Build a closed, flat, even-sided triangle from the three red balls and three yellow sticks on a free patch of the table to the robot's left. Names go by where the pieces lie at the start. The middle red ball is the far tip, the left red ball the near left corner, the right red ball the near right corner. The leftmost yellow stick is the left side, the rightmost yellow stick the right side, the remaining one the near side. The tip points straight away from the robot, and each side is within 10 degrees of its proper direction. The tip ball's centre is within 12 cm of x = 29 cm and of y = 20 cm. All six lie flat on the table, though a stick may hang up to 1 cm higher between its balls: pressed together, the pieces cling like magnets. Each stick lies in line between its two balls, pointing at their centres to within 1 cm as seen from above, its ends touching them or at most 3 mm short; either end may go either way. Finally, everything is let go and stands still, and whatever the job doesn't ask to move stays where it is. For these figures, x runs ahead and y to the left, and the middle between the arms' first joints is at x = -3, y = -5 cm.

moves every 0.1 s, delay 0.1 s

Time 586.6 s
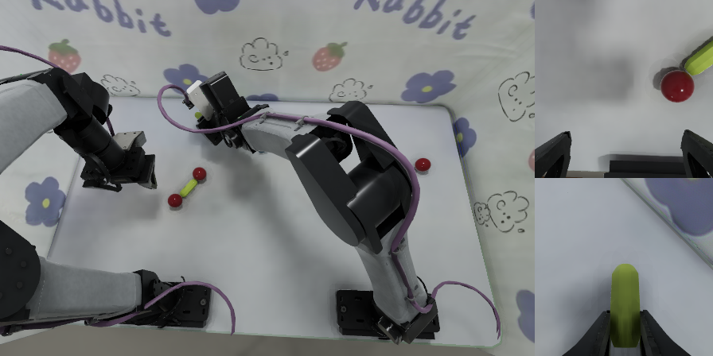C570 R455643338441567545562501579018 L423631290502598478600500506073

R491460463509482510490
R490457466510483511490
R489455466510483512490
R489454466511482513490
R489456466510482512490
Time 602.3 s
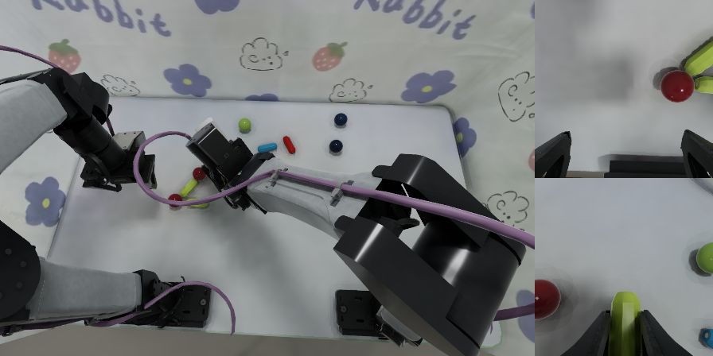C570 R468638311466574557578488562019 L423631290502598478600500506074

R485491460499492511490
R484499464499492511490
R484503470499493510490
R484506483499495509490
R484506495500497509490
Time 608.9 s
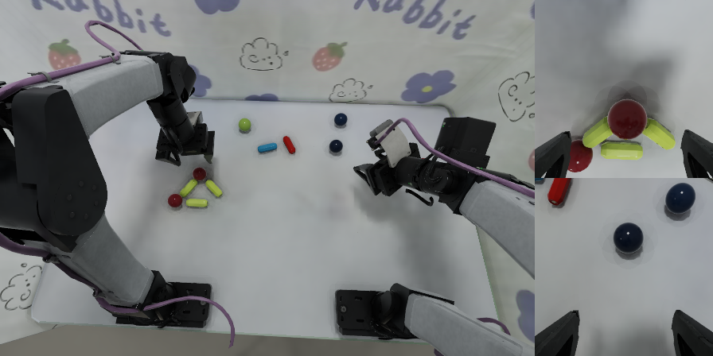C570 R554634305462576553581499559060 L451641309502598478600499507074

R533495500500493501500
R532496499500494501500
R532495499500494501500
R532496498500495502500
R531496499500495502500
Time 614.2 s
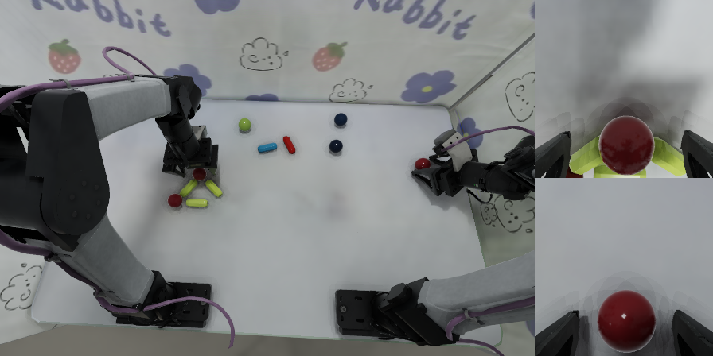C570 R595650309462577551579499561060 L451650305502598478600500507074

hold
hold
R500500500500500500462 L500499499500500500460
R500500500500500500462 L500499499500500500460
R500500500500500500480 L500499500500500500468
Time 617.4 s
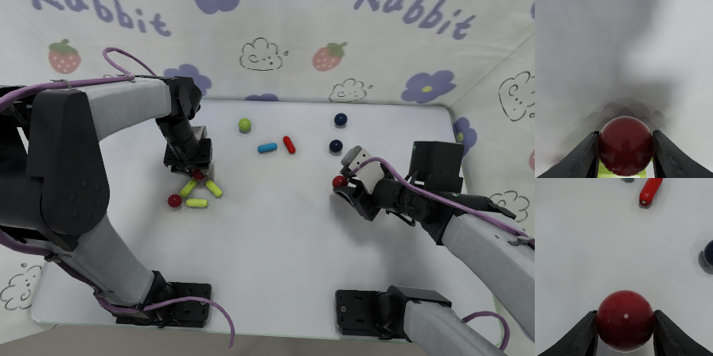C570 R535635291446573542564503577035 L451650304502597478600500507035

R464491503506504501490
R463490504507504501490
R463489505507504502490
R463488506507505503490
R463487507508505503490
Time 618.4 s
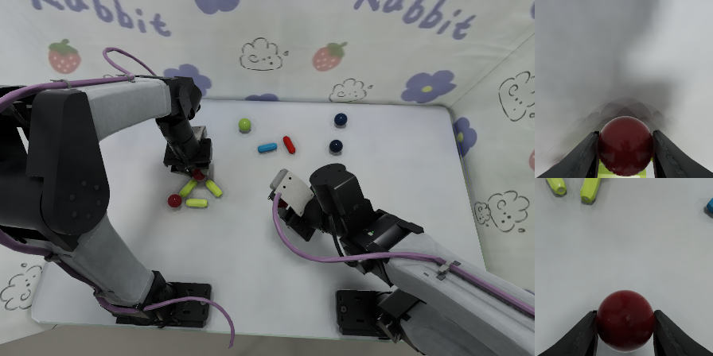C570 R500638280442574535554503584035 L451650304502597478600500507035

R452478514510504508490
R450476515510504509490
R450483515510504509490
R450490516509504510490
R453494517509504510490
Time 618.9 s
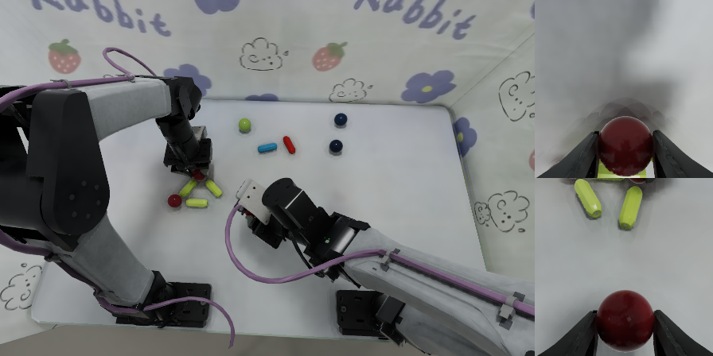C570 R485640278440573534551502586035 L451650304502597478600500507035

R461496520509504510490
R468493522510504511490
R474492523509504511490
R478488521509504510490
R479486520509503510490
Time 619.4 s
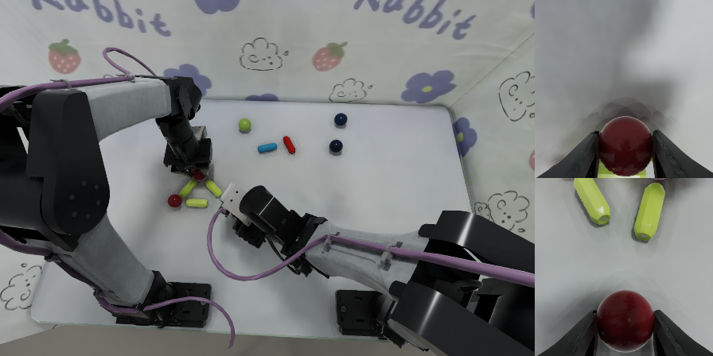C570 R477649279440573534551501586035 L451650304502597478600500507035

R480485519508503510490
R482487518508503509490
R485489516507503507490
R488489514506503506490
R490492513505503505490
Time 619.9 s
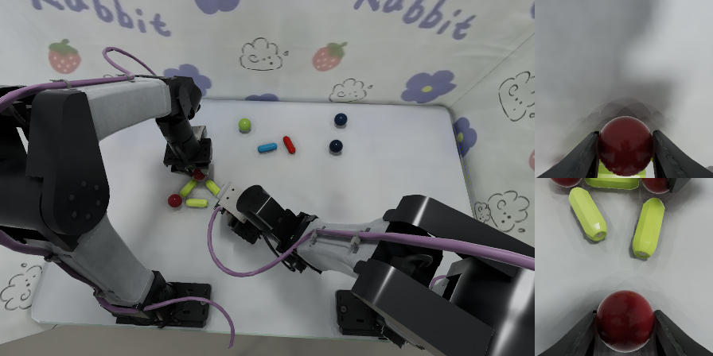C570 R474650282437568537551501586035 L451650304502597478600500507035

R491495512504503504490
R492497512504503504490
R494497510503503503490
R496496508503503502490
R498497506502503501490
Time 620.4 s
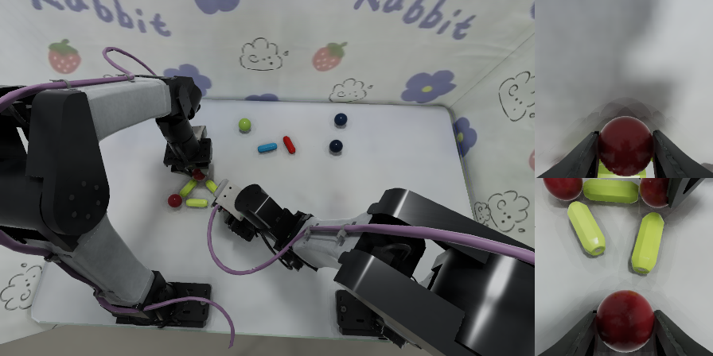C570 R472650283435566538551500586035 L451650304502597478600500507035

R498497506502503501490
R498497507502503501490
R498497507502503501490
R499497506502503501490
R499497505502502501490
R500497504
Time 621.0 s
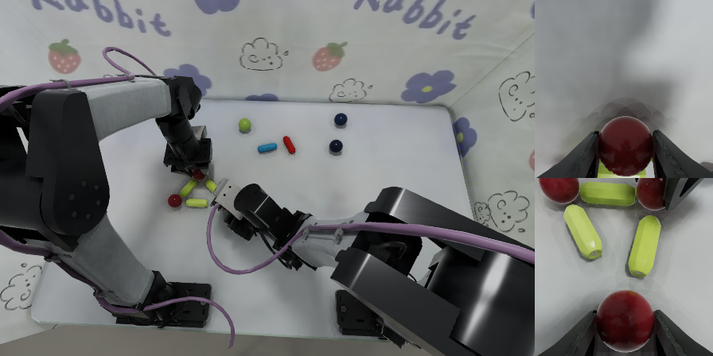C570 R471650284435565539552500585035 L451650304502597478600500507035

R499497503
R499497502
R498497501
R498497501
R498497500
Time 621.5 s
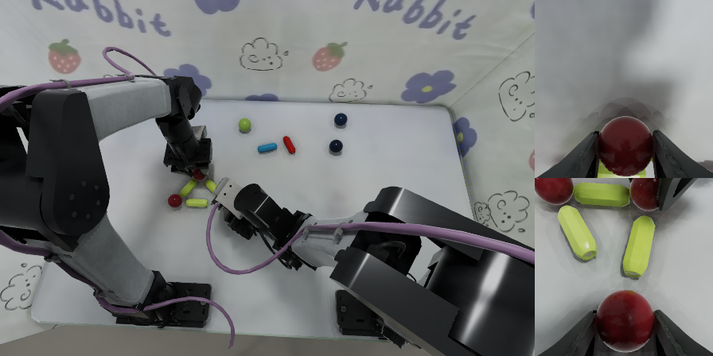C570 R472650285436565541553499585035 L451650304502597478600500507035

R498497500
R498497500
R498497500
R498497500
R498497500
R498497500
R499497500
R499498501
R499498501
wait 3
R497500503 L501500501
R494501505 L502501501
R493502506 L502501502
R495506504 L501502500
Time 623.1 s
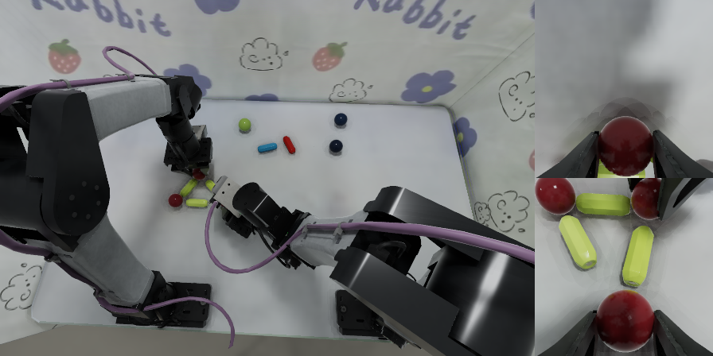C570 R469649287435563542553499585035 L452649305502598478600500507035

R498509503498500498490 L500502500
R498508503498500498490 L500502499
R496506504 L500502499
R499506501 L500502499
R503507498498500497490 L500502499
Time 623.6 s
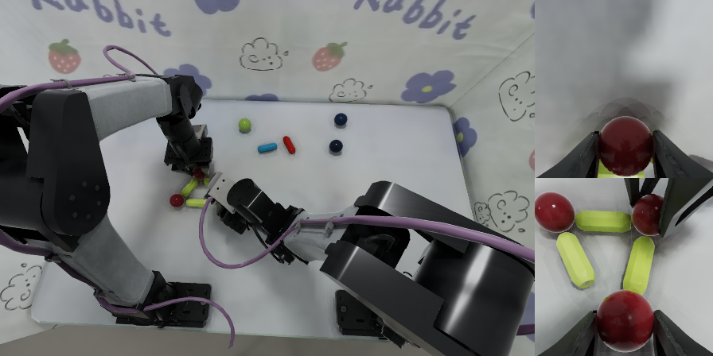C570 R467648289434562543553499585035 L452649305502598478600500507035

R506508496498500497490 L500502499
R506509497497500497490 L500502499
R506509496497500497490 L500502499
R506509496497500497490 L500502499
R506509496497500497490 L500502499
R506509496497500497490 L500502499
R505508497498500497490 L500502499
R505507497498500497490 L500502499
R504506498
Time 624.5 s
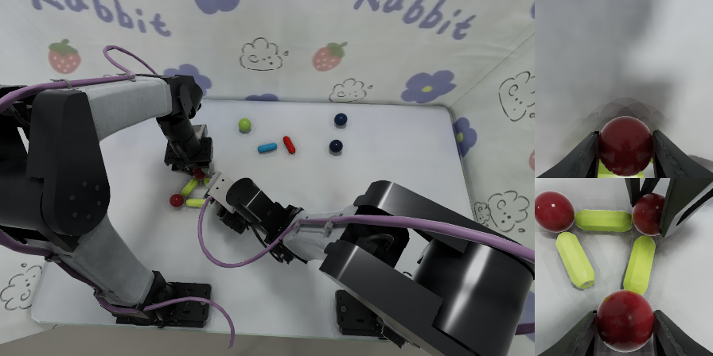C570 R467649288435563542553499585035 L452649305502598478600500507035

R504505498 L500502499
R503504498 L499502499
R501502499 L499502499
hold
hold
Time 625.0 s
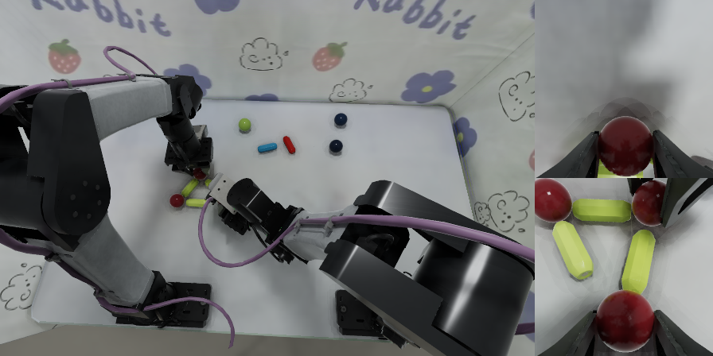C570 R468650288436565541553499585035 L452650305502598478600499507035

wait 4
R497500503 L500501500
R496501505 L501501499
R494502507 L501501498
R494502507 L502501498
R497502503 L502501498
R501501500 L502501498
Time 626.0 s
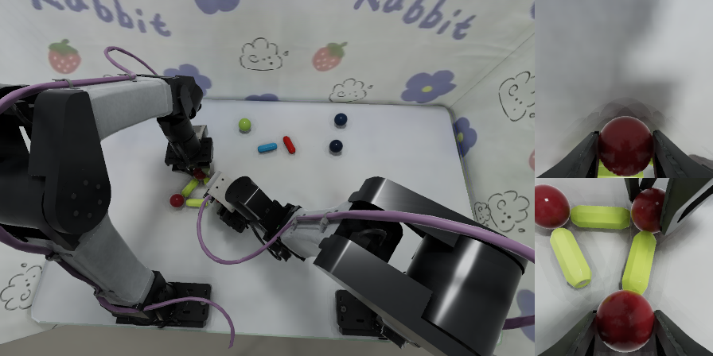C570 R467650289435564541553500585035 L452650305502598478600500507035

L502501498
L502501498
L502501498
L501501498
L501501498
L501501498
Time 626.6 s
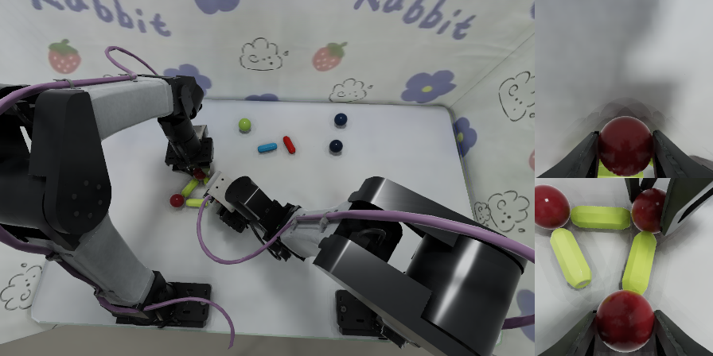C570 R467650289435564541553500585035 L452650305501598478600500507035

L501501498
L501501498
L501501498
L501501498
L501501498
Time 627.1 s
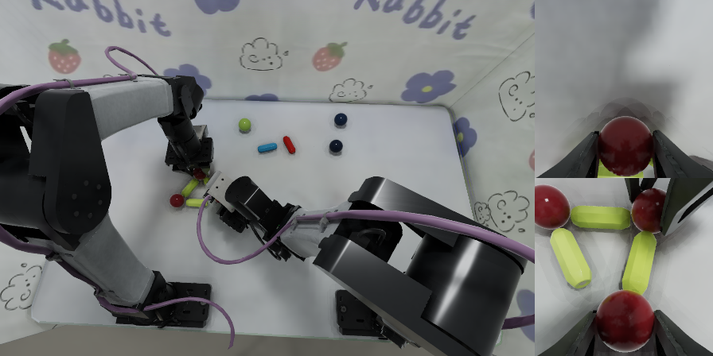C570 R467650289435564541553500585035 L452650305501598478600500507035

L501501498
L501501498
L501501498
L501501498
L501501498
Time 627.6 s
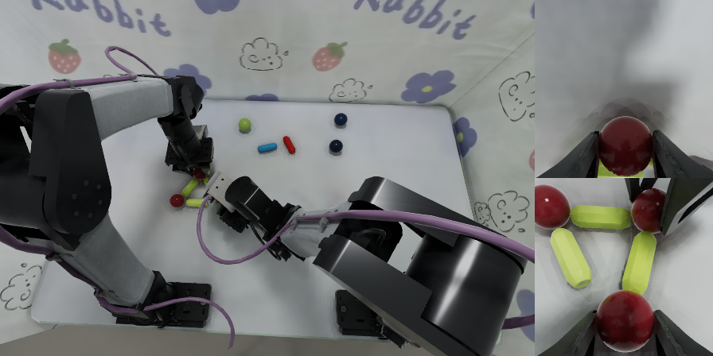C570 R467650289435564541553500585035 L452650305501598478600500507035

L501501498
L501501498
L501501498
L501501498
L501501498
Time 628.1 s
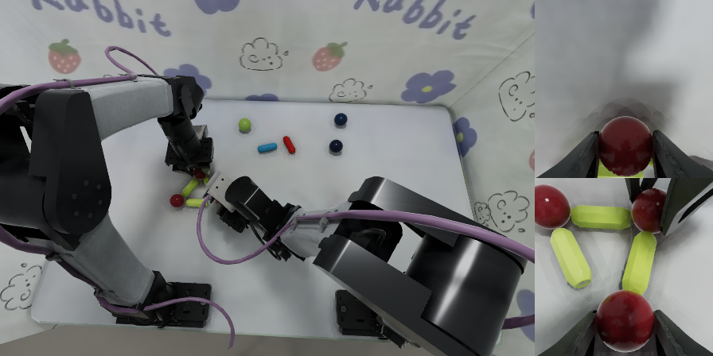C570 R467650289435564541553499585035 L452650305501598478600500507035

L501501498
L502501498
L501501498
L501501498
L501501498
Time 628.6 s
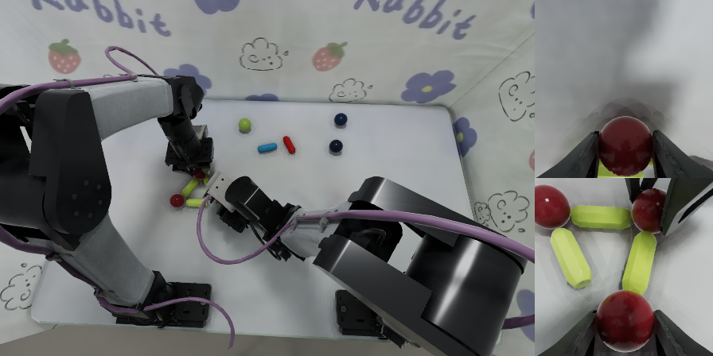C570 R467650289435564541553499585035 L452650305501598478600500507035

L501501498
L501501498
L501501498
L501501498
L501501498
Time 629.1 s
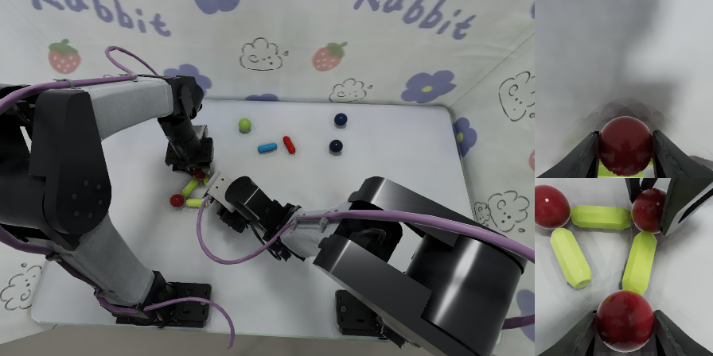C570 R467650289435564541553499585035 L452650305501598478600500507035

L501501498
L501501498
L501501498
L501501498
L501501498
L501501498
L501501498
L501501498
L501501498
L501501498
L501501498
L501501498
L501501498
L501501498
L501501498
L502501498
L501501498
L501501498
R500500500 L501500499
R500499500 L500500500
L500500500500500500540
L500500500500500500540
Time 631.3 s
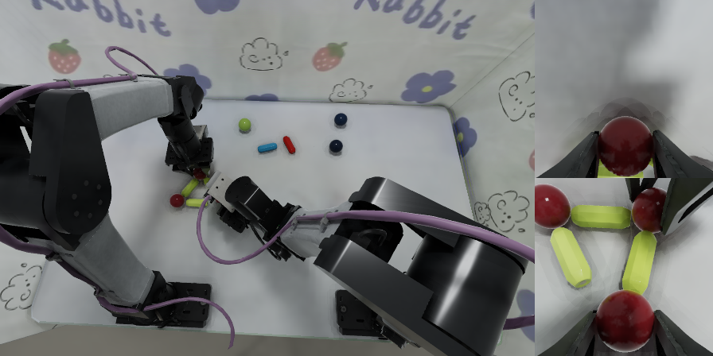C570 R467650289435564541553499585035 L452650305501598478600500507042

L500500500500500500525
hold
L499499501
L499499501
L497488507501499500500
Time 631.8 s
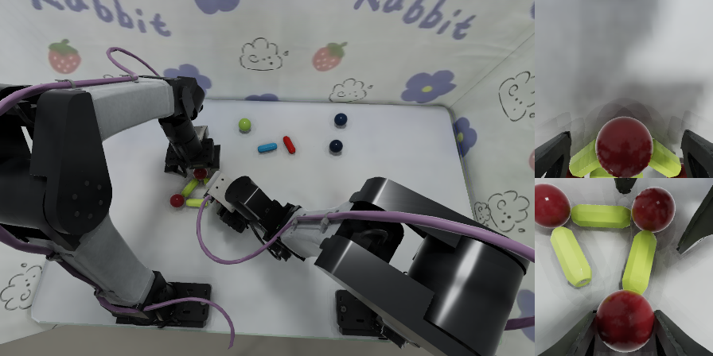C570 R467650289435565541553499585035 L452650305501598478600500507074

L495477514503499500500
L494471517
L494469516
L493469510502502501500
L492468507502504501500
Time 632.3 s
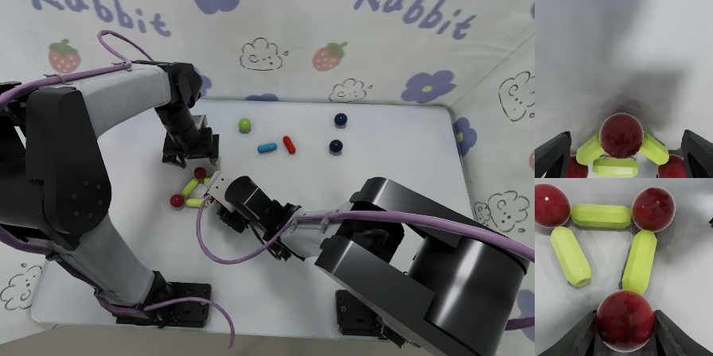C570 R467650289436565541553499585035 L452644310502598481600500508074

L490470503507510501500
L487470501511515501500
L482471498516519500500
L478475497518521500500
L476482496519522499500
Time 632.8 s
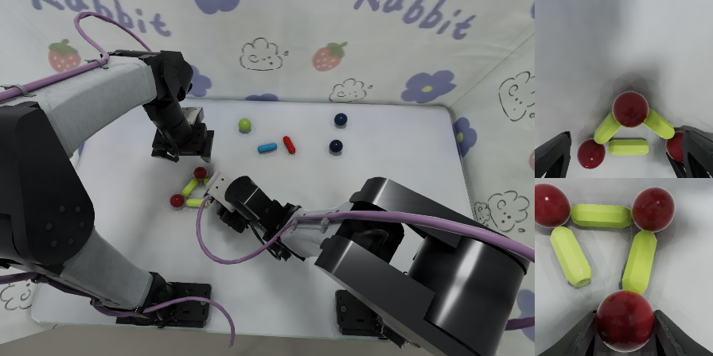C570 R467650289436565541553499585035 L449636307501600490600498493074

L477487497521523498500
L478491497521524497500
L479492498522524497500
L482491500523525495500
L485491499523525494500
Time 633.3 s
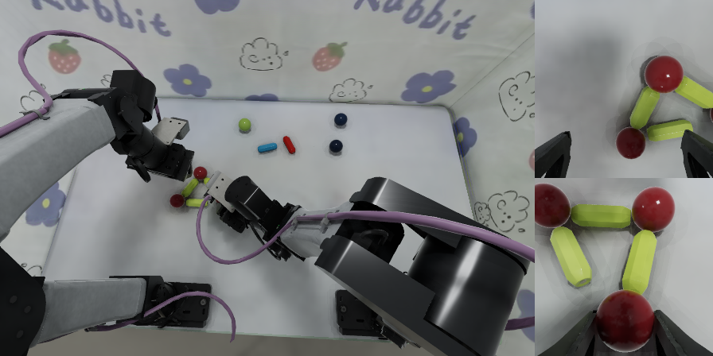C570 R467650289436565541553499585035 L440635300504600506596498472074

L487491498523526493500
L490491497523526492500
L492491495523527491500
L494490493523528490500
L497489491522528490500
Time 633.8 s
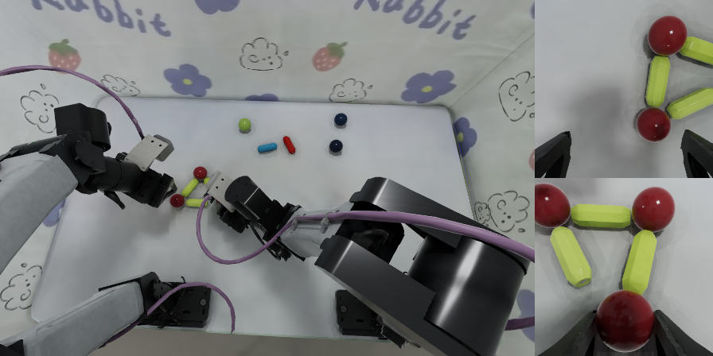C570 R467650289436565541553499585035 L433635293518596523587496450074

L500489490522529489500
L504492487521529488500
L506495484520529487500
L511503486519529486500
L515509489518528485500
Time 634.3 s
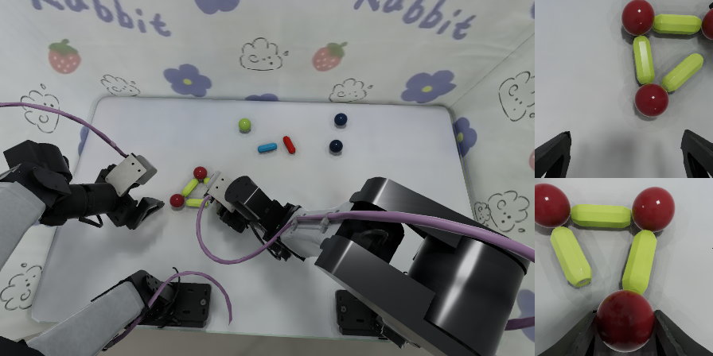C570 R467650289436565541553499585035 L430635287538587533570496429074

L518513496517526485500
L518512502518524486500
L517511507516517490500
L513510510514511494500
L509506511512506498500
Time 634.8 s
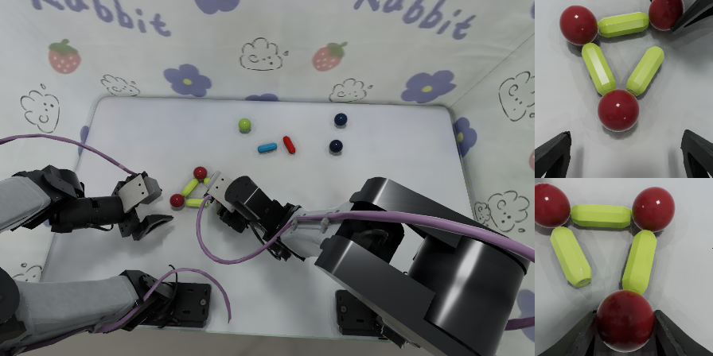C570 R467650289436565541553499585035 L435644283561575527548493413074

L507505511509503499500
L507504510508502499500
L506504509506501498500
L506504508505500497500
L505501508504499497500
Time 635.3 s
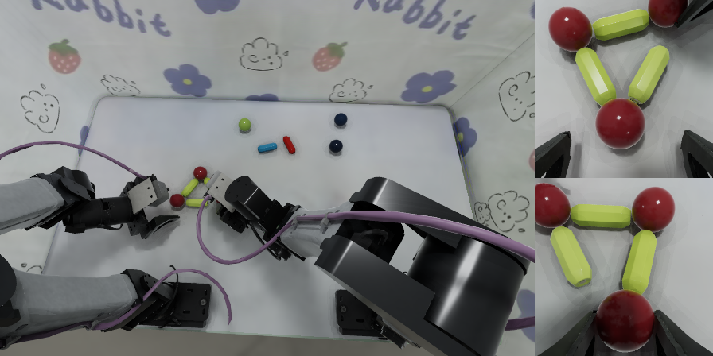C570 R467650289436565541553500585035 L437648285561574529544498410074

L506501507504499497500
L506501507504499497500
L506502506503499497500
L505500506503499497500
L504498506503499497500
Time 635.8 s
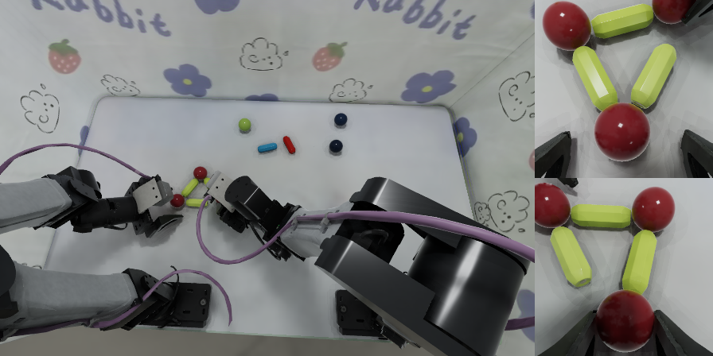C570 R467650289436565541553500585035 L438650286561574529544499410074

L504496505503499497500
L504496504503500496500
L505495503503500496500
L504495503503500496500
L503495503503500497500
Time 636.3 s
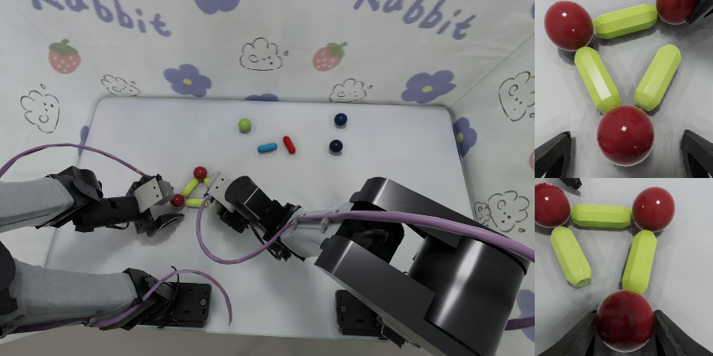C570 R467650289436565541553500585035 L438651286562573530545499411074

L502496502
L501498501
hold
hold
hold
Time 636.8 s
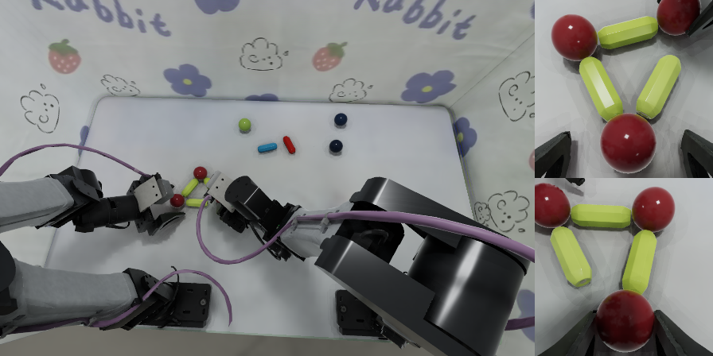C570 R467650289436565541553500585035 L439650287563570532545500411074

hold
L500500499500500501460
L500500499500500501460
L500500499500500501468
L499500500500500501487
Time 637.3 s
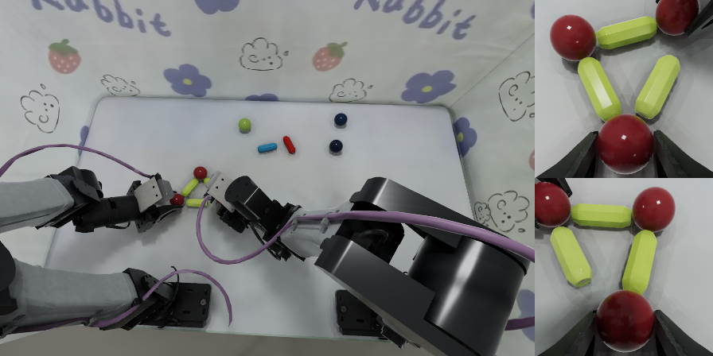C570 R467650289436565541553500585035 L439650287563570532545500411035

L499500500500500501488
L499500500500500501489
L499500500500500501489
R495501499 L499500499
R491502497501500501490 L499500499
R490502495
R489503494
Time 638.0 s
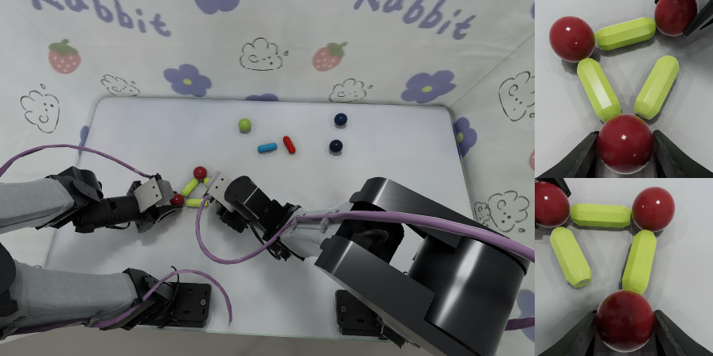C570 R467650289436565541553499585035 L439649287563570532545500411035

R489503494500500501490
R489504494
R489504494
R489504493
R492502494
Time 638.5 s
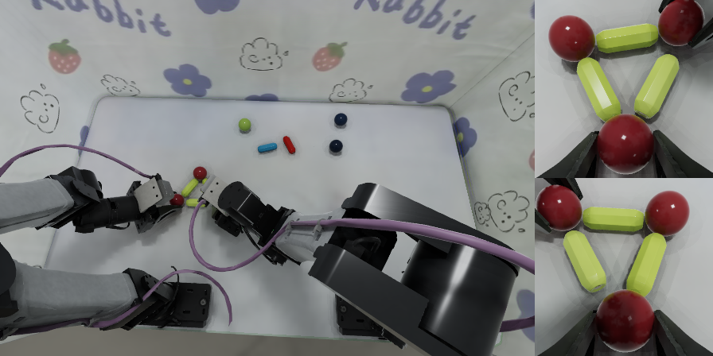C570 R464650286436565541553498585035 L439650287563571532545500411035

R496501496
R497501498
R497501498
R497501498
R497501498
R497501498
R497501498
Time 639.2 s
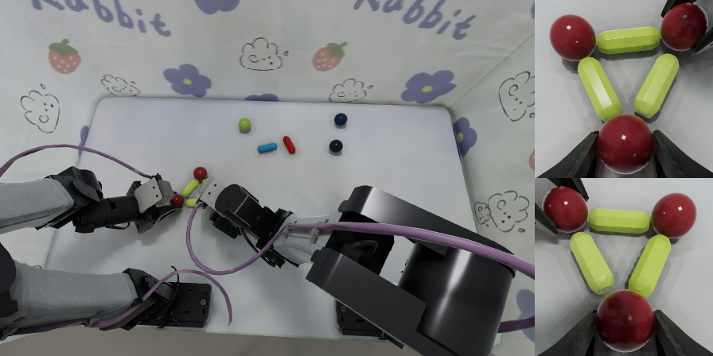C570 R464650286436565541553499585035 L439650287563571532545501411035

R498501498
R498501499
hold
hold
hold
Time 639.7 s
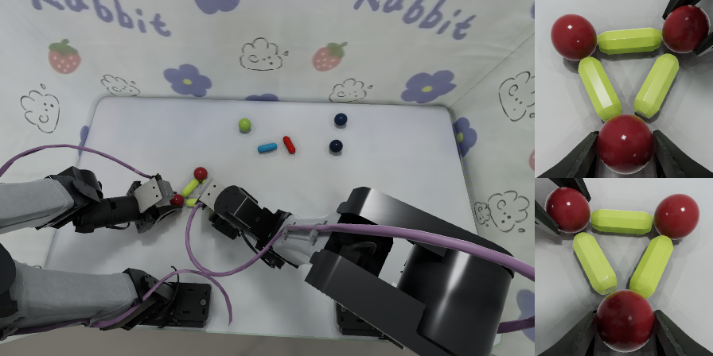C570 R463650285436565541553499585035 L439650287563571532545501411035

hold
hold
hold
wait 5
R498502500 L502501500
R495504500 L504501500
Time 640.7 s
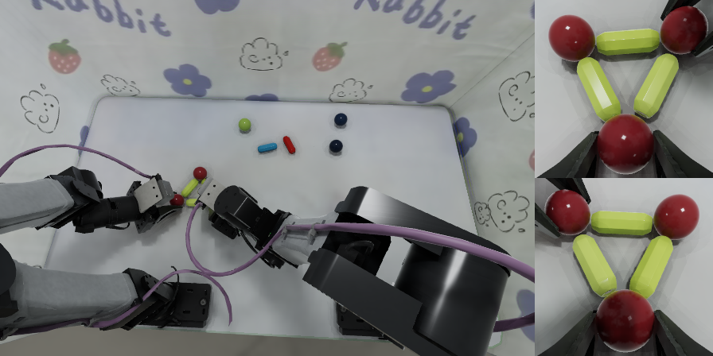C570 R463650286435564542553499584035 L439650287563571532545500411035

R494505500 L505501500
R497503498 L504501501
R501502497 L503501501
R502502496 L504501501
R502502496 L504501500
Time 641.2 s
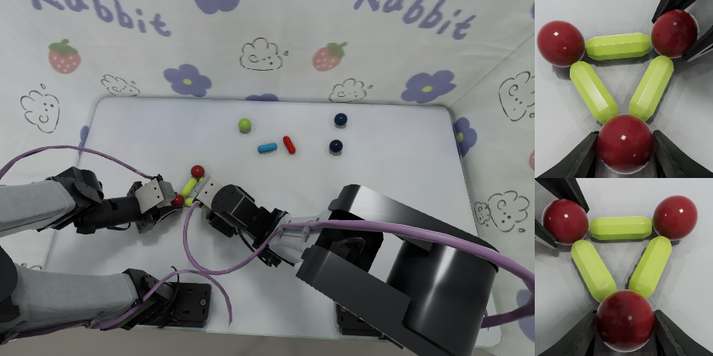C570 R461650287435563543554498584035 L439650287562571532544502410035

R502502496 L504501500
R502502496 L504501500
R502502496 L503501500
R502502496 L503501499
R502502496 L503501498
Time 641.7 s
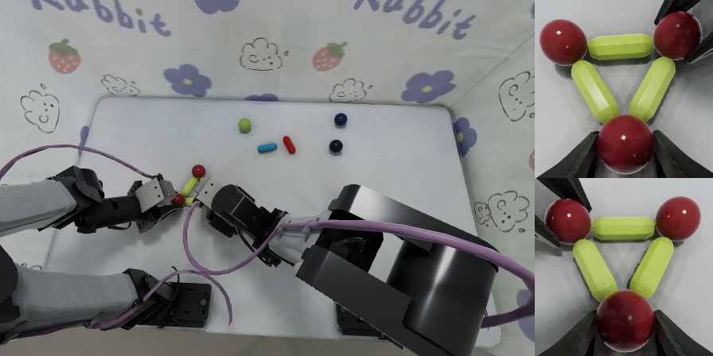C570 R461650287435563543554499584035 L440650287562571533545502411035

R502502496 L503501498
R502502496 L503501498
R502502496 L502501498
R501502497 L502501498
R501502497 L502501498
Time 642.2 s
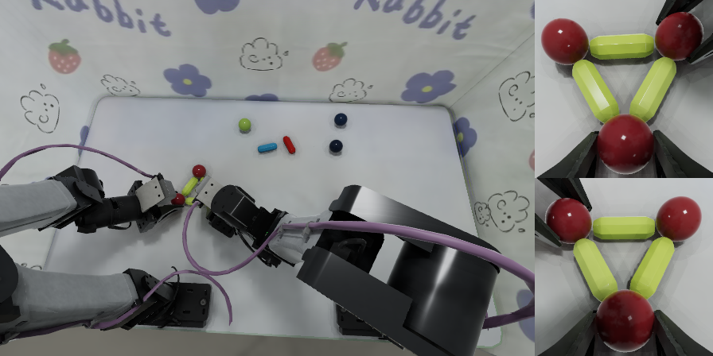C570 R462650287436563543554498584035 L440650287562571533545502411035

R501502497 L502501498
R501502497 L502501498
R501502498 L502501498
R500502498 L502501498
R501502498 L502500498
R500502498 L501500498
R501502498 L501500498
R501502498 L501500498
R501502498 L501500498
R500502498 L501500498
R500502498 L501500498
R500502498 L501500498
R500502498 L501500498
R500502498 L501500498
R500502498 L501500498
R500502498 L501500498
R500502498 L501500498
R501502498 L501500498
R500501499 L501500499
R500500500 L500500500500500500490
R500500500500500500540 L500500500500500500540
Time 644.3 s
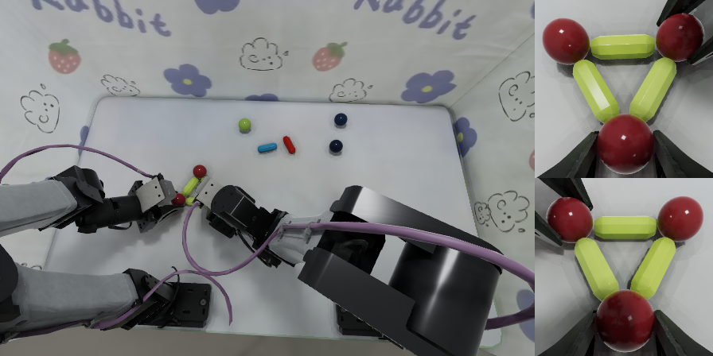C570 R462650286436564543554498584035 L440650287562571533545502411035

R499500500500500500540 L500500500500500500540
R498497503501501502525 L498499502501500501525
R496492509503502503500 L492497508504499503500
R497492510504502503500 L491497510505499503500
R497492510504502503500 L491497510505499503500
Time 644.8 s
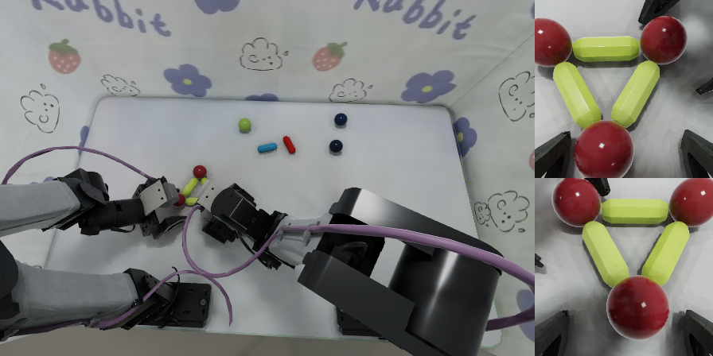C570 R463652284437567539553500585074 L442650285565570529544497410074

R497492510504502503500 L492497509504499503500
R502484506503502503500 L486488508505498504500
R507476502503501503500 L481479506505496504500
R512464497502501503500 L479468499503495503500
R513452495502501503500 L482462490499494501500
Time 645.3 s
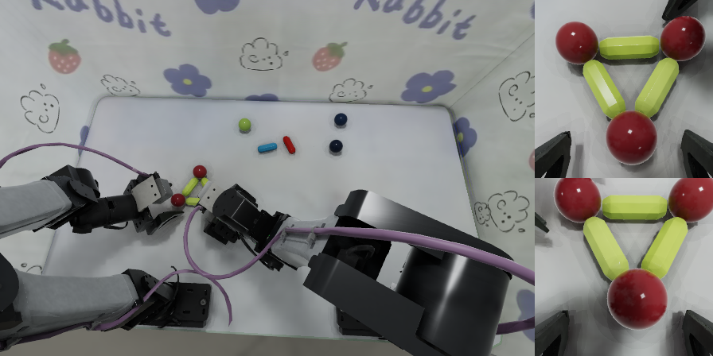C570 R464651283437567539553500585074 L437646288561571536547505412074

R510451497503501504500 L491466483495495497500
R511458498502501502500 L498472479493495495500
R512473496 L501479480492495494500
R513481496 L500482483493494495500
R511485497 L499484488495495497500
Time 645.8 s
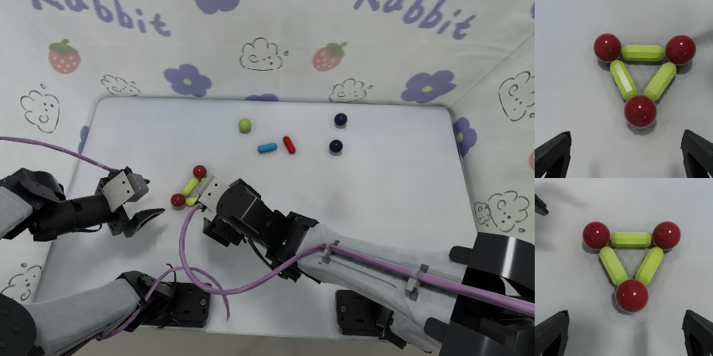C570 R467635281435564541553500585074 L432634285557571541555504416074

R509486498 L498487490496496498500
R506489500 L500492492496497498500
R503491502 L500496494496498498500
R501492503 L501499495497499499500
R500491503502501502500 L500499496
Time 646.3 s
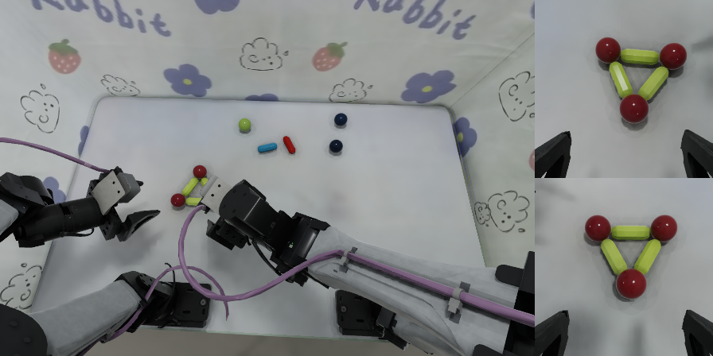C570 R470633279436566540553500585074 L431630284557570542558502419074

R500490504503501503500 L500499497
R499490504503501503500 L500499497
R499490504503501503500 L499499497
R498491505502501503500 L499500498
R498494504
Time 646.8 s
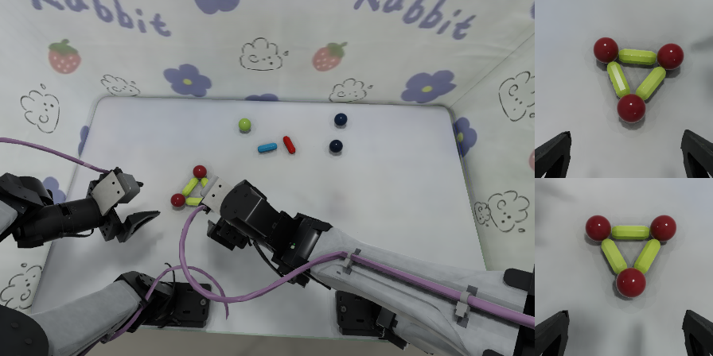C570 R470632279436566540553500585074 L431630283557571542558501419074

R499496504
R499497503
R499498502
hold
hold
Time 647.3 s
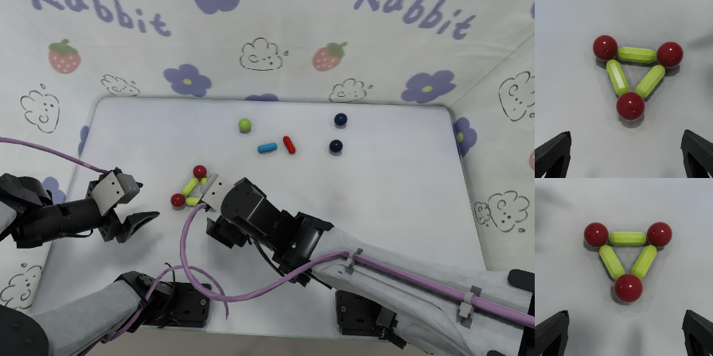C570 R470631280435564541553500585074 L431630283557571541558500419074

hold
hold
hold
hold
hold
